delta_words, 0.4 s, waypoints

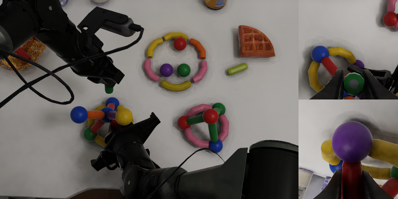R -75 755 225, -29 67 68, -78 24 -58, 17. L -88 644 291, 39 92 -8, 73 -37 -57, 17. Camera 805, -1 93 36, 100 1 0

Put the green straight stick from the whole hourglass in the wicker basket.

R close 12 L left 4 up 3 near 3 tipnear 1 close 15
